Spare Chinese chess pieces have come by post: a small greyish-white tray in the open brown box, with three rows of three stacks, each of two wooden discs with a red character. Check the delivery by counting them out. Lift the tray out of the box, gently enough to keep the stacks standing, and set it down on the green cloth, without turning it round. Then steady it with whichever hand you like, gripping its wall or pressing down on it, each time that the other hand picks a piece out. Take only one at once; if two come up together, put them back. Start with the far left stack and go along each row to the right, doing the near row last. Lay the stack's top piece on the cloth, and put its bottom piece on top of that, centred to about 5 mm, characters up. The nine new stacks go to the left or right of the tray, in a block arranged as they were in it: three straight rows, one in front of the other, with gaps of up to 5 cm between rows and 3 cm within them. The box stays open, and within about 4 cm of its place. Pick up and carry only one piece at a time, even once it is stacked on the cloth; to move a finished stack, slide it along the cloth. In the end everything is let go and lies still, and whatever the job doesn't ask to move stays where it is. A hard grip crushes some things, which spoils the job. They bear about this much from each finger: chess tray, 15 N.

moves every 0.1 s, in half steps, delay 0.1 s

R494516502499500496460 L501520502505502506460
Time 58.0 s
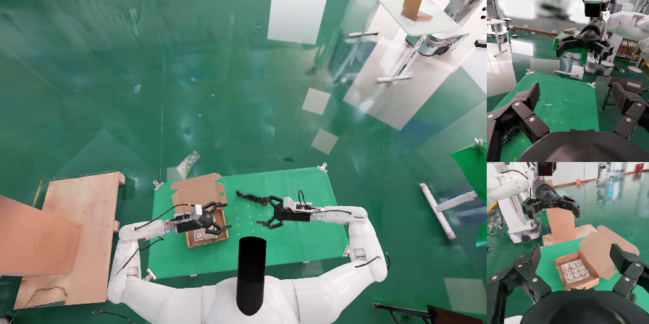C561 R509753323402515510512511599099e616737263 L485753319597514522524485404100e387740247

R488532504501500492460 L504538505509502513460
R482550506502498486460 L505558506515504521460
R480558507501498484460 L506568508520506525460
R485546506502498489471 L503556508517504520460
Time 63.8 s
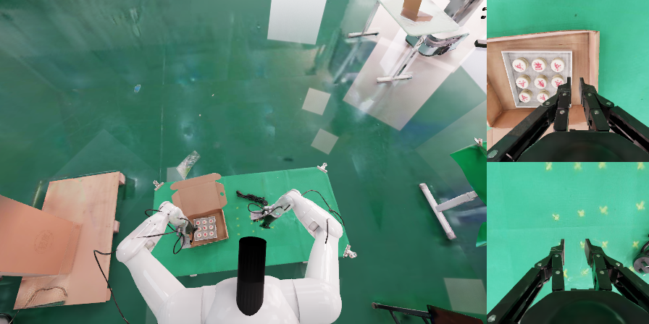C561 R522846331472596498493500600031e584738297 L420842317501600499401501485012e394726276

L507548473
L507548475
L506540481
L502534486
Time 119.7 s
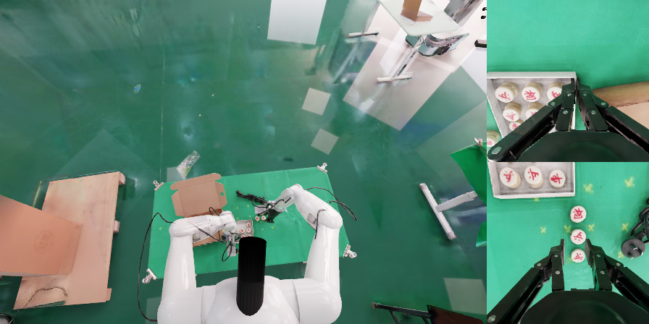C561 R526849338475597498495500600031e581729303 L479859308500600497400500493002e434737296

R443498487
R438498486
R426498479
R452498488
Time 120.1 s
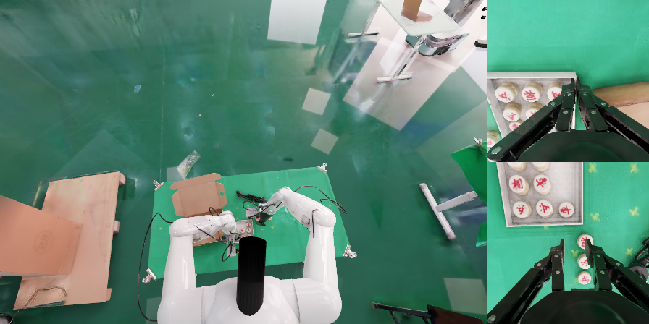C561 R514849335475597498495500600031e575730305 L479859308500600497400500493002e434737296

R459502490
R460506489
R456504487
R472514488
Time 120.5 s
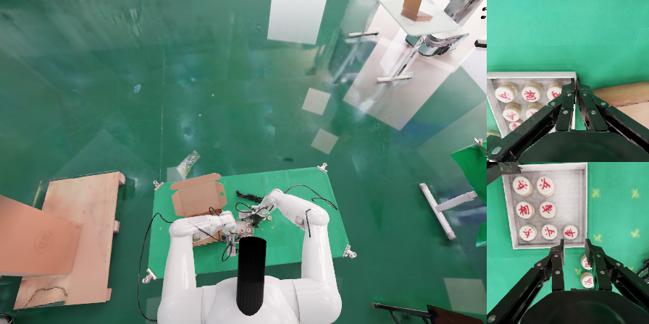C561 R507850333475597499495500600031e570731306 L479859308500600497400500493002e434737296

R485522493
R494522495
R498518497
R500518500
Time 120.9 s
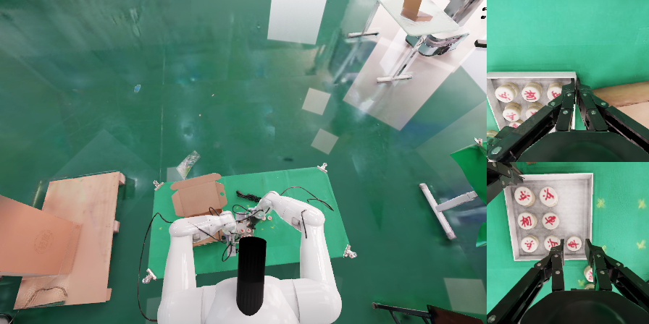C561 R503853332475597499494500600031e567733305 L479859308500600497400500493002e434737296

R502518499
R502510499
R502510499
R503514500
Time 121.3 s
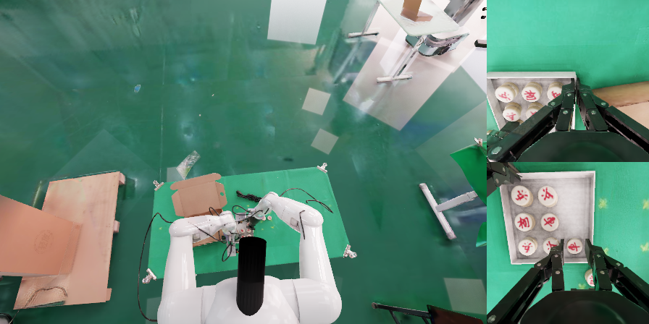C561 R503855332475597499494500600031e566734305 L479859308500600497400500493002e434737296

R503518498
R503510498
R503504500
hold
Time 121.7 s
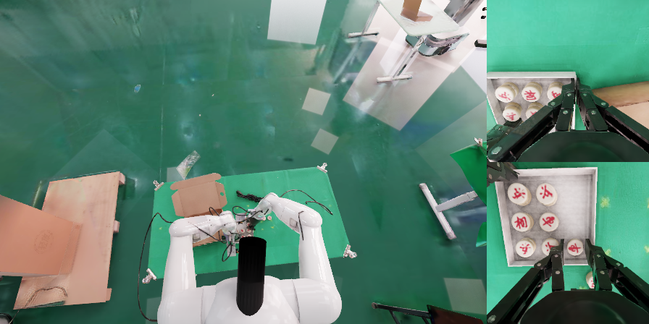C561 R503858332475597499494500600031e565736304 L479859308500600497400500493002e434737296

hold
hold
hold
R502500499500500500489
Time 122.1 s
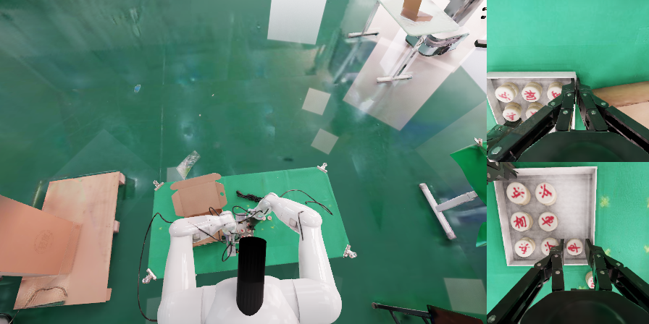C561 R503858332475597499494500600031e565736304 L479859308500600497400500493002e434737296

R502500499500500500489
R502500499500500500492
hold
hold
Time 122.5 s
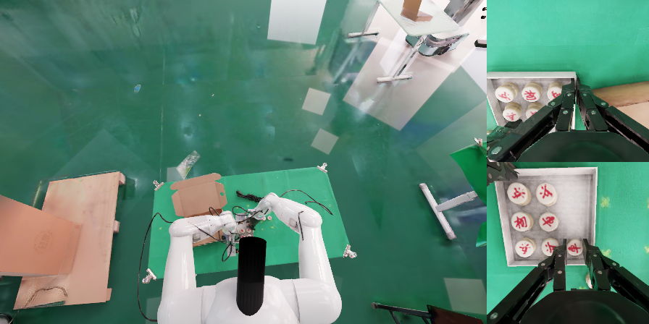C561 R503858332475597499494500600024e565735304 L479859308500600497400500493002e434737296

hold
R501494502500500500507
R500486500
R501472502
R502464503
R509466506
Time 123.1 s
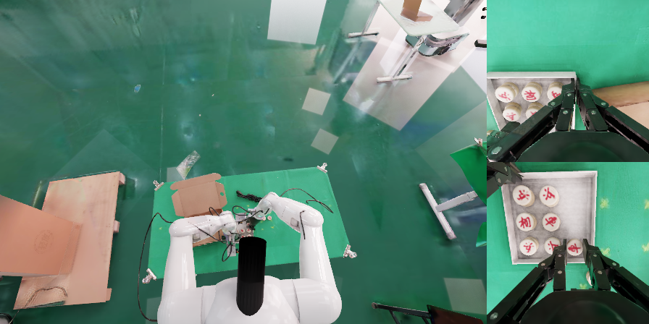C561 R503854331475597498494500600024e567734305 L479859308500600497400500493002e434737296

R513470508
R512482506
R505490506
R501496502
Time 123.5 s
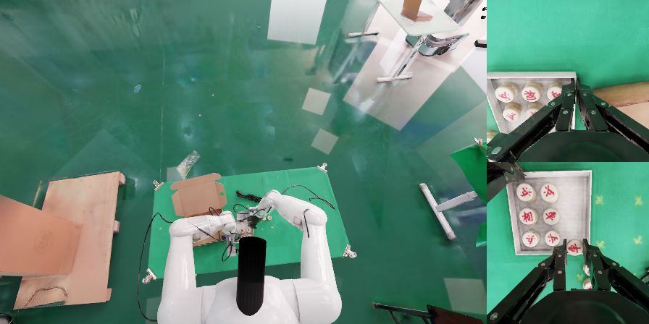C561 R505850332475597499494500600024e569731306 L479859308500600497400500493002e434737296

R498496501
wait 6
R517500507
R534500513
R558500519
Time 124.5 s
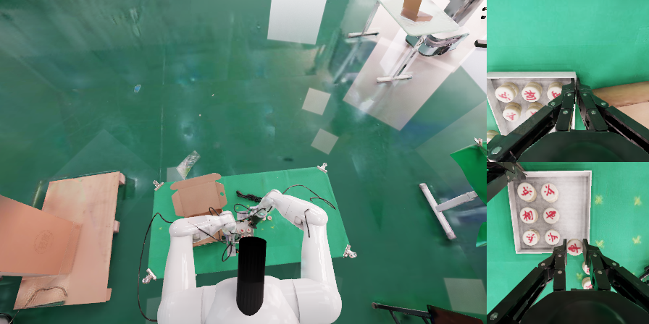C561 R507850333475597499493500600024e571731305 L479859308500600497400500493002e434737296

R570500521
R553502516
R553500516
R560500518
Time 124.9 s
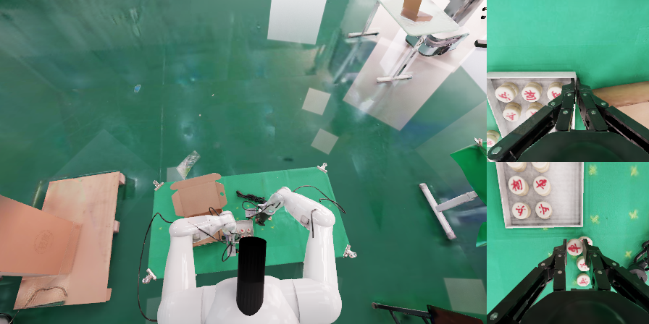C561 R517849336475597498492500600024e577730304 L479859308500600497400500493002e434737296

R576502524
R548500515
R538502512
R538502512
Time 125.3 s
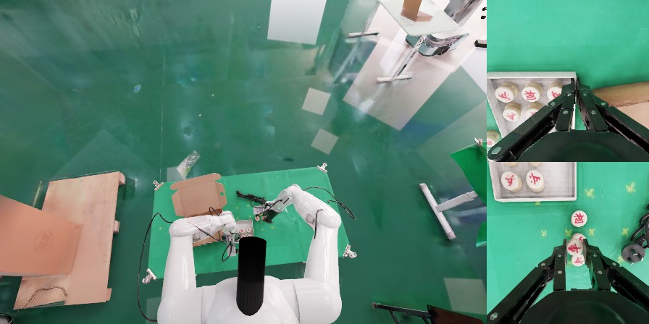C561 R528849340475597499493500600024e581729303 L479859308500600497400500493002e434737296

R543504511
R532510507
R524514505
R518514502
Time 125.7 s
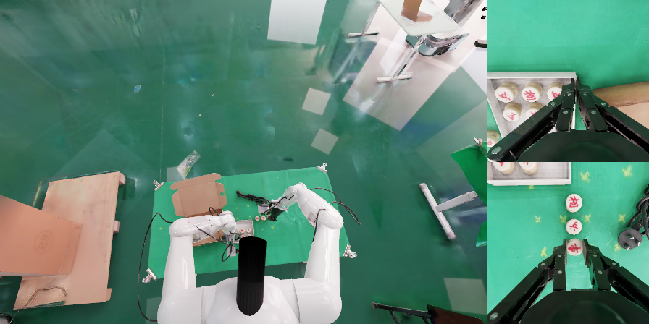C561 R535850342475597499493499600024e583729303 L479859308500600497400500493002e434737296

R507516500
R502518499
R498518497
R498512497
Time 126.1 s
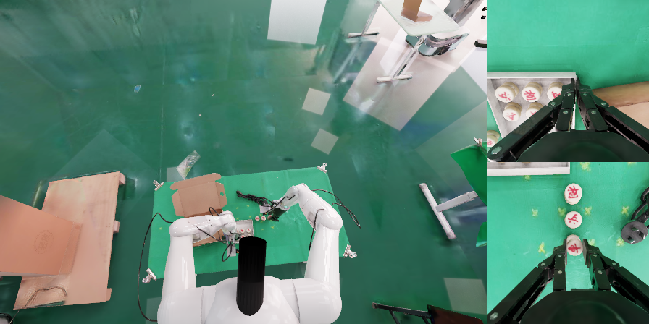C561 R537853343476597499494500600024e582730302 L479859308500600497400500493002e434737296

R496514498
R496516498
R496514498
R496508498
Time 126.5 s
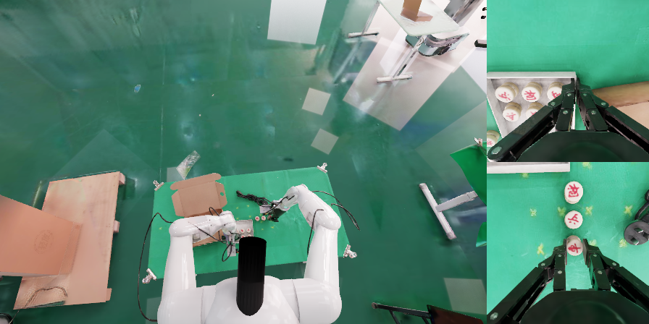C561 R537855343476597499494500600024e581731302 L479859308500600497400500493002e434737296

R496504498
R498504497
R498504497
R499504498
hold
